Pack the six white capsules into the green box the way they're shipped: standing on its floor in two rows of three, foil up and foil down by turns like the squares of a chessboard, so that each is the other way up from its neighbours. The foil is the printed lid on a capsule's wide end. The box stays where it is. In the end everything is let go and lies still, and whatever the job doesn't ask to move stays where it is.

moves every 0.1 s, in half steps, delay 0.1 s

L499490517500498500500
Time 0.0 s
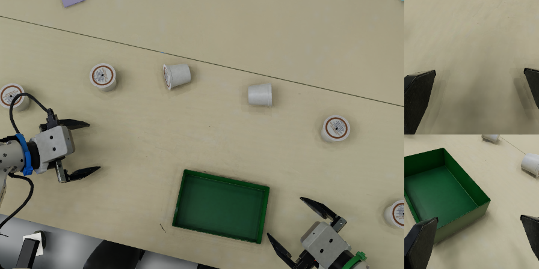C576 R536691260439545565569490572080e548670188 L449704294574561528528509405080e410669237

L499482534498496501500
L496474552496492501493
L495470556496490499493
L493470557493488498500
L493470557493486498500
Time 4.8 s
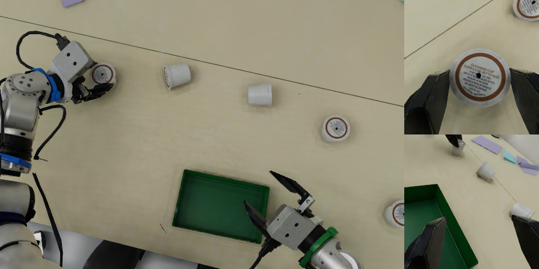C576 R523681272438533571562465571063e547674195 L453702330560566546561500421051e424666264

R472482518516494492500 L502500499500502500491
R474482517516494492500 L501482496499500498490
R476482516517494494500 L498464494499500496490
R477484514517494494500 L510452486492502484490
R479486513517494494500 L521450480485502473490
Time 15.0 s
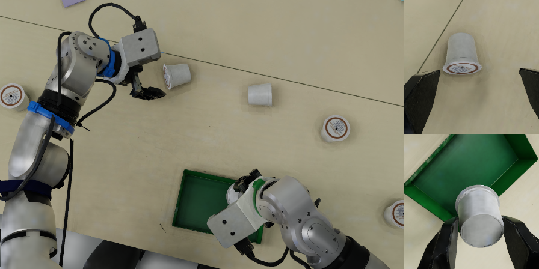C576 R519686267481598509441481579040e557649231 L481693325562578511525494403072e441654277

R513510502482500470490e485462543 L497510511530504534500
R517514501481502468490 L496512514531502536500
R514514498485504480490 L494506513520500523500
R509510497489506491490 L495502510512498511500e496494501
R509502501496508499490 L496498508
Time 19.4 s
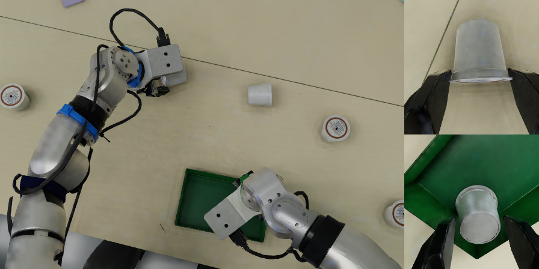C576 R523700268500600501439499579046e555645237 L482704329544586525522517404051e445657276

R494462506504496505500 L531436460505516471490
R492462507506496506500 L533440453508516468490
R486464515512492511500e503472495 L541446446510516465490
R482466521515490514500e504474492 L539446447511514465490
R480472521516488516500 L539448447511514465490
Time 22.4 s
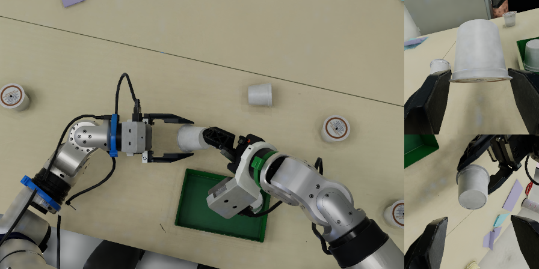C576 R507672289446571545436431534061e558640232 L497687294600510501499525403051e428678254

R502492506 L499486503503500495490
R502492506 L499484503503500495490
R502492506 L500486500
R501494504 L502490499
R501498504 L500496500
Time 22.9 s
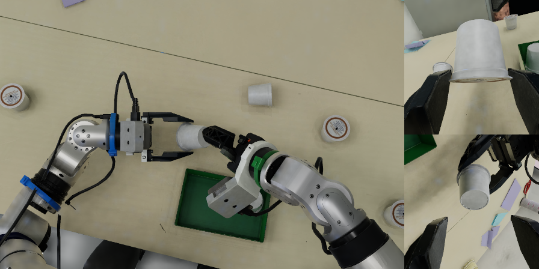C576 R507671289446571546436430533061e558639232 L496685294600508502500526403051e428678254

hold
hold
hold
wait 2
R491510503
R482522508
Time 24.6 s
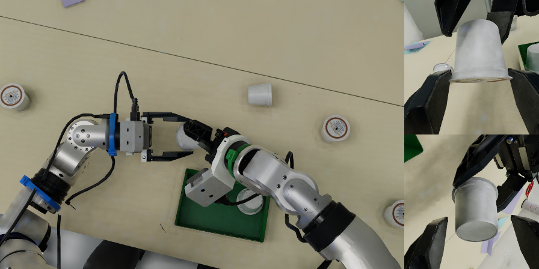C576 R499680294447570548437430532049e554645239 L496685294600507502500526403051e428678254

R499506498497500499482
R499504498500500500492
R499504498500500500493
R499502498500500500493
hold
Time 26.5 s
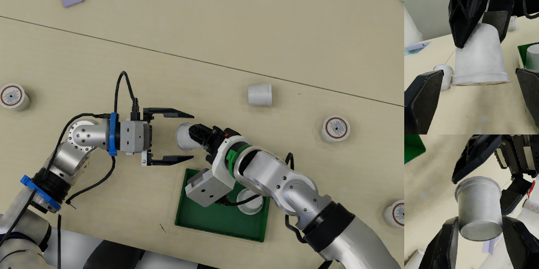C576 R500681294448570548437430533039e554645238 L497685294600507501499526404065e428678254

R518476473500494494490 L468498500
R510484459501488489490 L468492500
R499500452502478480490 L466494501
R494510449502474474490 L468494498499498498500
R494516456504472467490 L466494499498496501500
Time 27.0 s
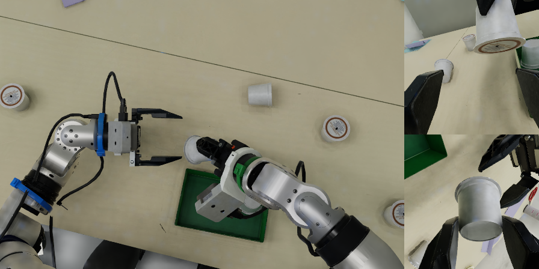C576 R502679287450575544428436527039e556642234 L491685294600508501499526403065e425677252

R498522456501474466490 L467492496498494501500
R498522463502474468490 L471492495496494501500
R497522465502472468490 L473492494496494501500
R497520472502472468490 L477492495496494501500
R500518475503474465490 L479492494496494501500
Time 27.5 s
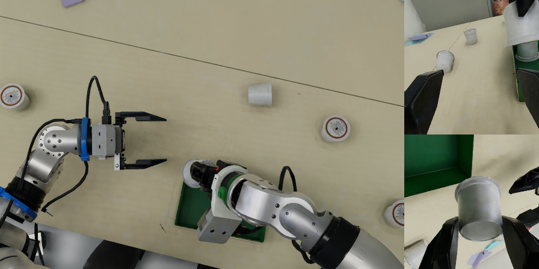C576 R501682278462585537410457506039e555640236 L484685292599511505503524403065e420675249

R501520479501474466490e488504521 L481492494496494501500
R502520480502474468490e486504521 L482494496498494501500
R503512489501482479490 L487494498
R504508494503484478490 L489494499498494501500
R503514491502480474490 L487494498496494501500
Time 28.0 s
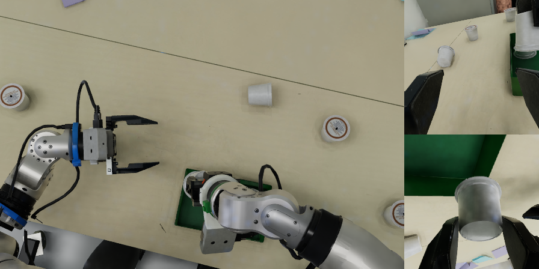C576 R501684275474591533403477489039e552639241 L481685291599513509506522403065e417674246

R503516491502476468490 L486496496496494501500
R506516494501476466490 L487496498496494501500
R507516496501480472490 L489496497498494501500
R511516501501486477490 L489496497498494501500
R509512501500492487490 L491496499
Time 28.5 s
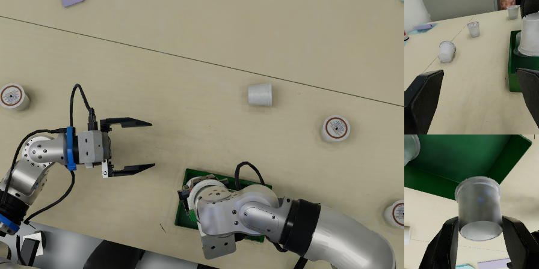C576 R500687273487594531404496471039e548638245 L479685290598515512509520402065e415673244

R505506503500498494490 L494494500
R507504502 L496496501
R505504503 L496496501
R504504501 L496498501
R504504501 L496498501
R503502501 L496498501
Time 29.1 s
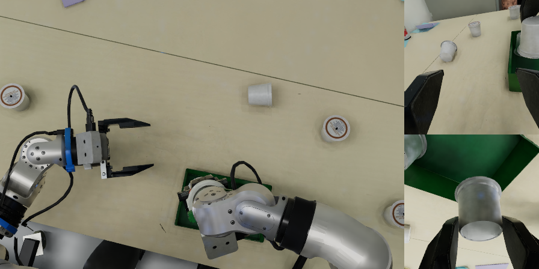C576 R500687273489594531405499470039e548638246 L478685290598515513510519402065e414672243

hold
hold
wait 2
R500510500
R499522503503500501490
R497536505
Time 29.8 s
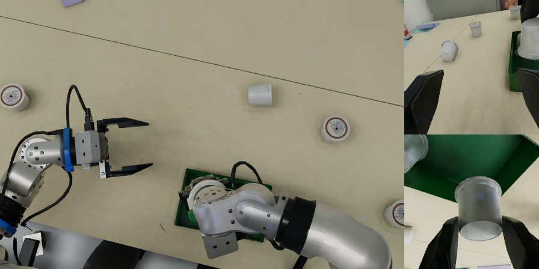C576 R501689273490594531404499471039e547639246 L478685291598515513510519402065e414672243

R496544508504498501490
R494546508
R497546509
R496538508
R498530507
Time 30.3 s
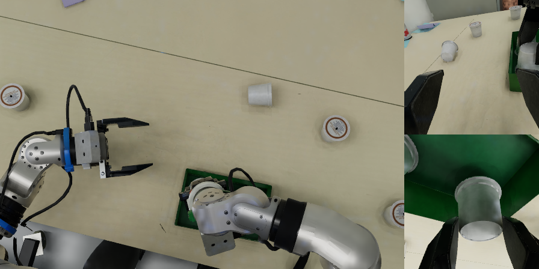C576 R500698274490594532404499470039e547645247 L478684291598515513510519402065e414672243

R497518503
R499514503
R496506501
R496502499
R497500499501498502514
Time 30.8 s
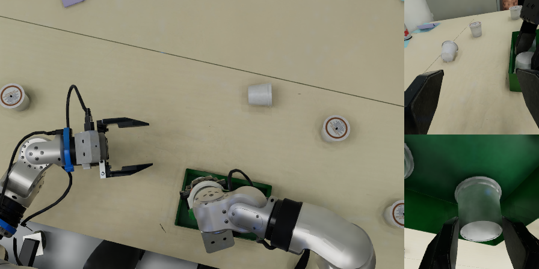C576 R501702275490594533404500471039e546647247 L478684291598515513510519402065e414672243

R497500499501498502506
hold
R497500497
hold
hold
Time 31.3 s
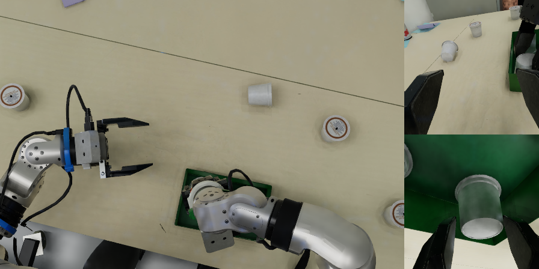C576 R500702275490594533404500471045e546647247 L478684291598515513510519402065e414672243

hold
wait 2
R500480500
R500458500
R509444514502502499500
R517444526
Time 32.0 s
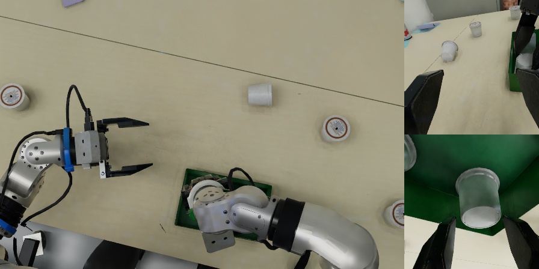C576 R501698276489593534405500470045e547645247 L478684291598515513510519402065e414672243

R530464545502506499500
R538482557504508499500
R542494564506508500500
R547494573511508496500e498504501
R550494574511508496524e495506504
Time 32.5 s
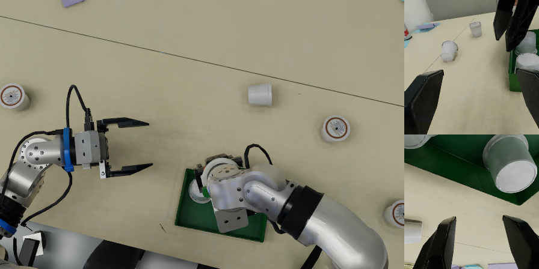C576 R507693285492593537404502473045e547640247 L478684291598515513510519402065e414672243

R548494575511508496524
R547494571511508496514
R543494568511508496500
R542492562512510498500
R540492556511510496500
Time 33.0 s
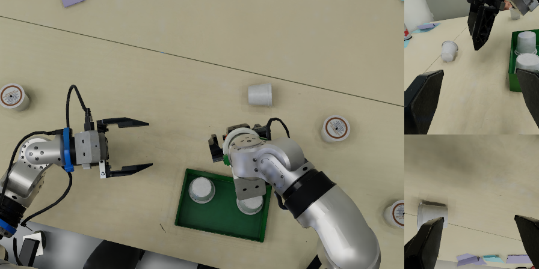C576 R517694300496590544402506479069e545641248 L478684291598515513510519402065e414672243

R535492549511508496500
R531492544511508494500
R530494541511508494500
R525494538511508496500
R524492534513510496500
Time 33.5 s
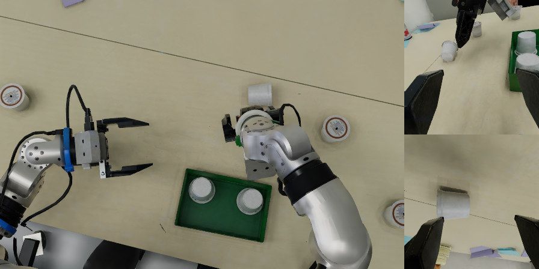C576 R523694308500587549402509484069e543642250 L478684291598515513510519402065e414672243

R521494531513510496500
R518496528511510496500
R516498524511508496500
R514498516508506497500
R511498515509506497500
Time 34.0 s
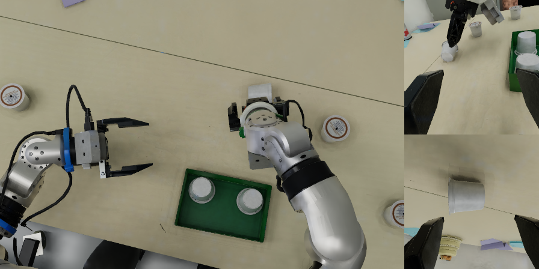C576 R526694313504583555401512490069e542643251 L478684291598515513510519402065e414672243

R511500515509508495500
R509502516511508496500
R508502516511508496500
R509500514509508497500
R506498513509506495500
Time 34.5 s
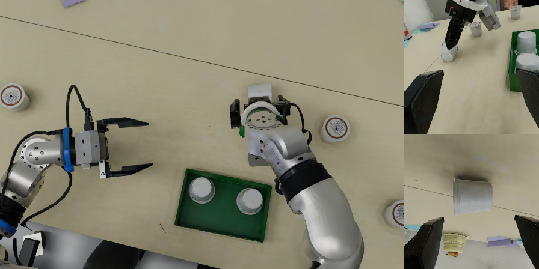C576 R527696315508580560401514495069e542645251 L478684291598515513510519402065e414672243

R505498509505504496500
R504496507
R502494506
R501494504
R501494504
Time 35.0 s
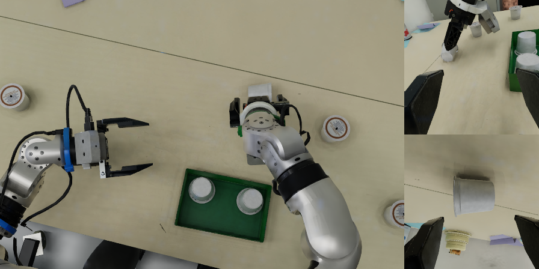C576 R527696316510579561401515497069e541646251 L478684291598515513510519402065e414672243

R502494506
R501494504
R503496503
R503496501
hold
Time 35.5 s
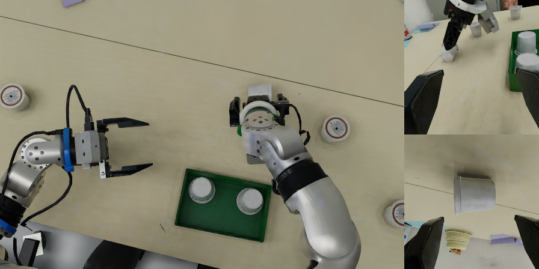C576 R527696316511578561401515497069e541646251 L478684291598515513510519402065e414672243

hold
hold
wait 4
R503512508 L507486496500506506500
R502524514 L514470491502512514500
R508538523503498501500 L522454484504520524500
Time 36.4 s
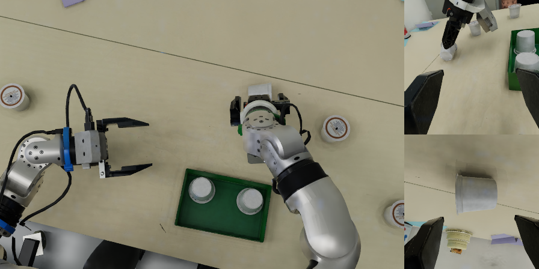C576 R527697317510578562401515497069e540647252 L479683290598519510506520402065e413670246

R511546526 L526450483505524528500
R514544523 L528450482504526532500
R513538519 L527454480503528535500
R514528510 L524458477502530537500
R513522506 L522460478502528537500
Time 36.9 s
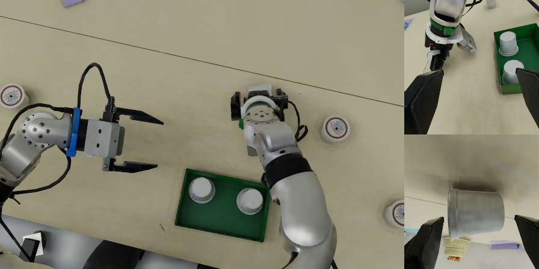C576 R528704322509577563401514497069e534650254 L484672287592539494483525405065e412660255

R511514503 L518466479500522532500
R506512500 L517470482498516526500
R504508499499500498469 L509486489495508516500
R501508497499500498469 L503496497496502508500
R501506497499500498482
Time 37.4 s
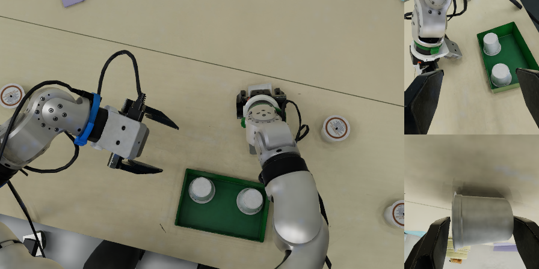C576 R530706323509577563401514498045e532652255 L488665283581556482465521409065e417651265

R499508498499498498493 L501498504
R499508496497498499493 L501498504
R501508496497500499493 L501498504
R503506495 L501498504
R501506496 L501498504
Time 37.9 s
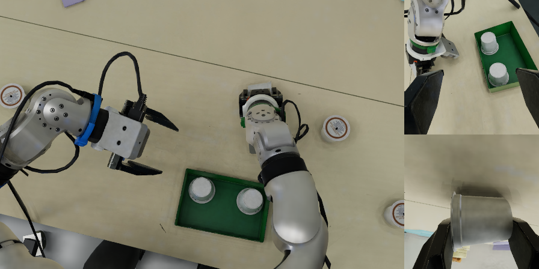C576 R529706323509576564401514497045e532652255 L488665283581556482464521409065e417651265

R501506496
R501506496
R497486492
R496466489499500503490
R487446481498498513490
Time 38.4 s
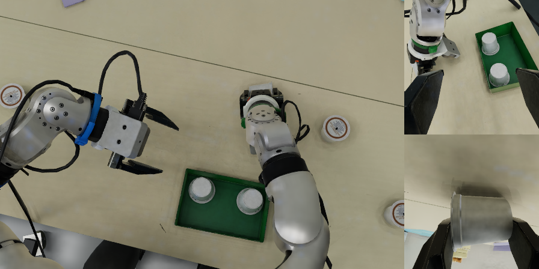C576 R531705322511577562401516497045e533651254 L488664283581556482465521409065e417651266

R465430484502496527504
R454430475503496535500
R443440468504496539490
R431446464505494540490
R430452460505494540504
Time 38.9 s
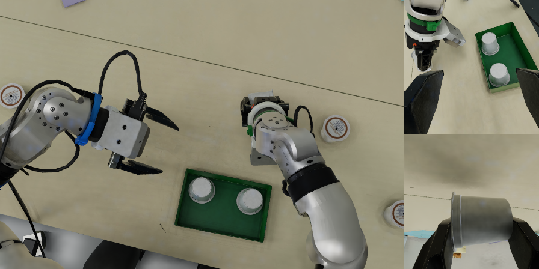C576 R526696313496580560400498496045e545646248 L488664283581556482465521409065e417651266

R432450461506496542500
R432450459506496542490
R434448461506498542490
R439446461505498540504
R439446461505498540500
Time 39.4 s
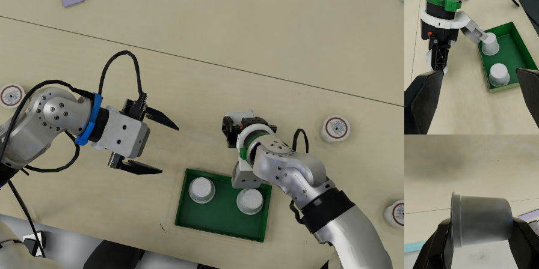C576 R515691302474577559404472495045e552647241 L488664283581556482465521409065e417651266

R441446461505496540490
R444448466507498542490
R450450468507498542504
R456452475507498540500
R461454477505498540490
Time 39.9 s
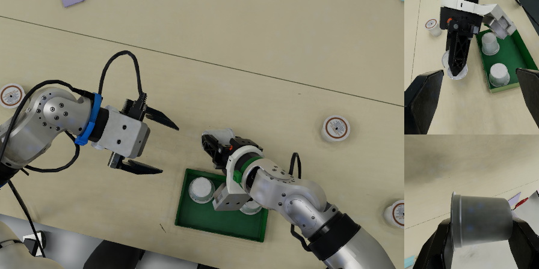C576 R505686293454568558415448493045e556650234 L488664283581556482465521409065e417651266

R465456482505498540490
R469458483505498540504
R472460486506498538500e505520477
R477462489504500539490e505522477
R479462492506498538490
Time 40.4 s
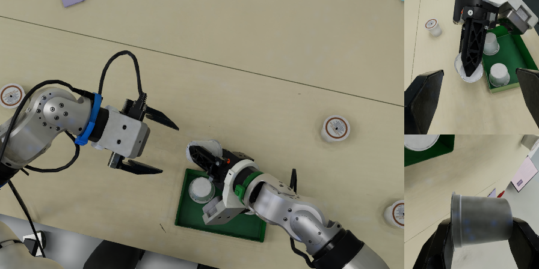C576 R500683288439556556429430493045e557652230 L488664283581556482465521409065e417651266

R480462492506498538504
R489470497505500528500
R491470499505500528490
R489470499504500532490
R491472499504500537504
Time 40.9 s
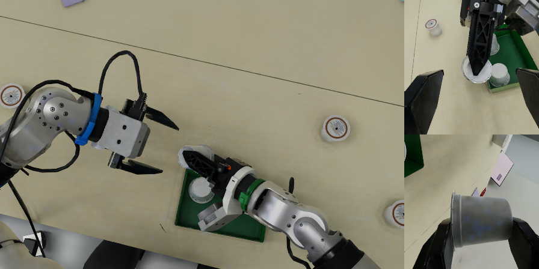C576 R496680285427539555448415492045e558656226 L488664283581556482465521409065e417651266

R491472499504500537500
R493472498504500532490
R494474500504500526490
R497476503504500518504
R499478504503502509500
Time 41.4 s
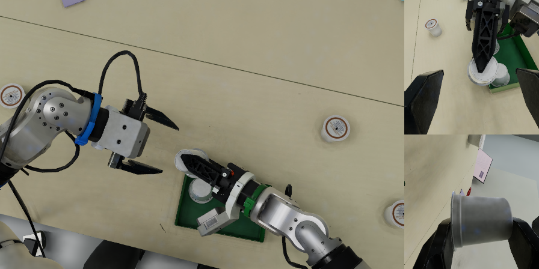C576 R495679284420525554465407491045e557659224 L488664283581556482465521409065e417651266

R502480506504502505490
R502480506504502505490
R502480506504502505504
R502480506504502505500
R501484504503502503490
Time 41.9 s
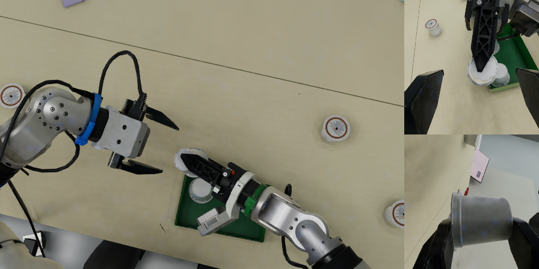C576 R495678284420524555467406491045e557659224 L488664283581556482465521409065e417651266

R499490503
R499494503501502502504
hold
R500500500500500500490
hold
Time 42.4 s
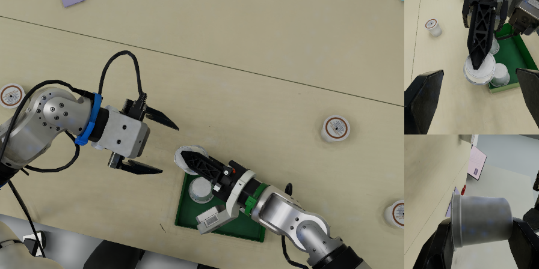C576 R495676285420522556468406491045e557659224 L488664283581556482465521409065e417651266

R499502498500500500504
hold
R500500500500500500490
hold
R500500500500500500504
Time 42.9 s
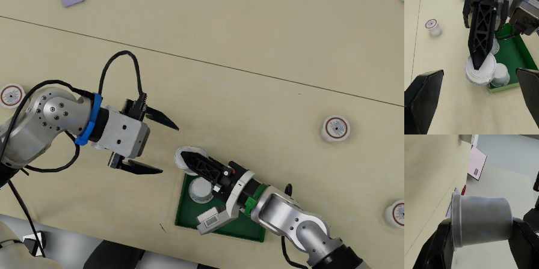C576 R495677285420522555468406491045e557659224 L488664283581556482465521409065e417651266

L509510497
R501500502500500500490 L517522494499500498500
L527534493497500497500
R501500502500500500504 L530542490
L529540493
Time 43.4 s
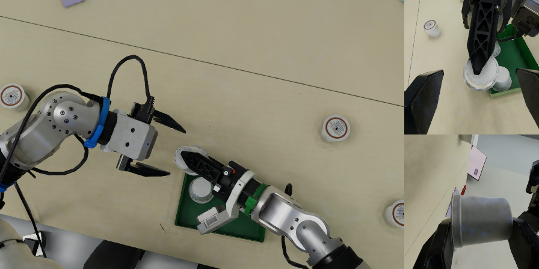C576 R495677285420522555468406491045e557659224 L492668283582554481465521409065e419653266

R500500500500500500490 L525536494
L518526496
R500498500500500500504 L511520496
L506512498
R500500500500500500490 L504508499
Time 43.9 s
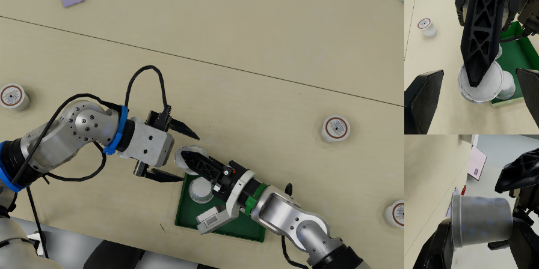C576 R495677285420522555468406491045e557659224 L496674282582554481465520409065e421657267

L502504499500500500465
R500500500500500500504 L502502499499500498465
L502502499499500498478
R500500500500500500490 L502502499500500500492
L501500497500500500492
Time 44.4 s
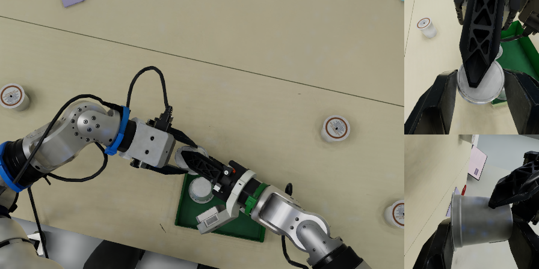C576 R495677285420522556468406491045e557659224 L496674282582554481465520409039e422658267

R500500500500500500504 L499500498500500500492
L499500498
R500500500500500500490 L500500500
hold
R500498500500500500504
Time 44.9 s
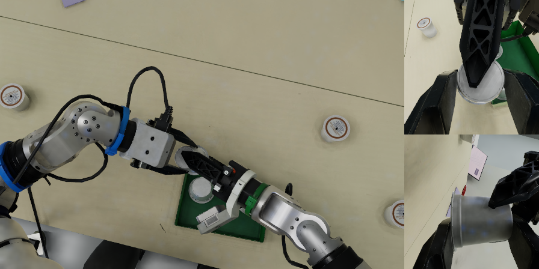C576 R495677285420522556467406491045e557659224 L496674282582554481465520409039e422658267

R500498500500500500516
R500500500500500500516
R500500500500500500510
hold
hold
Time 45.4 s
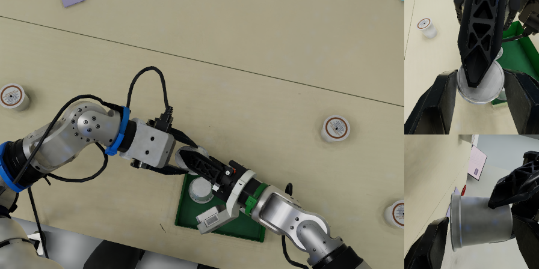C576 R495677285420522556468406491060e558658223 L496674282582554481465521409039e422658267

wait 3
R524496484 L494506502
R551490469499502498500 L487510504
R542490469 L489508504
R544492473494502496500 L497506499501502502490
R555498476491504492500 L506504492
R566502476488508489500 L508508487501504504490
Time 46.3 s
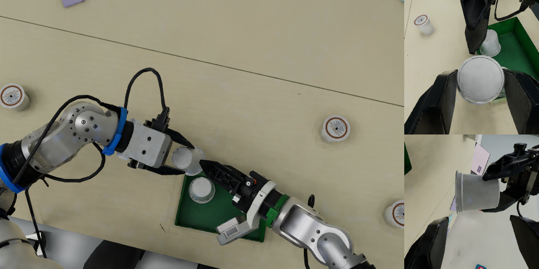C576 R505675280422526557464407493060e561652217 L495676282581554480464519409039e421658266

R565506479485510488500 L515508480501506504490
R575510484484514484500 L521510474502508506490
R571512485485512486500 L521508474502508506490
R573512484485512486514 L521510474503508508490
R579514484484514484514 L521510474503508508490
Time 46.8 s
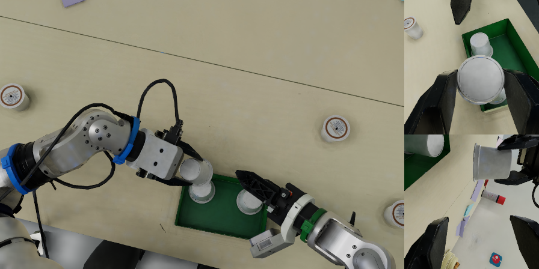C576 R519676275430540559453412504063e562642209 L499678277578557475459518411039e424659268

R577514485484514484508 L520510477502508506490
R575514486484514484500 L518510479503508508490
R582514486484516482500 L520508479503510508490
R579514484486516482500 L517508480503510508490
R583516483484516482500 L515508480501508508490
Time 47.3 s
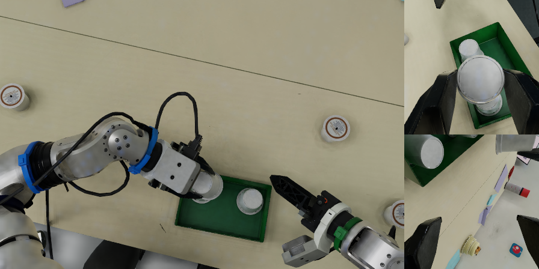C576 R536678272442555560443420519073e561636206 L504680271573561470451516414039e429660271

R588520479483516480500 L513508481501510508490
R584520481483516480500 L513506483503510508490
R587520478480516479500 L512508485503510508490
R592520478480516477500 L513508487501508508490
R587520478480516479500 L511506488501508508490
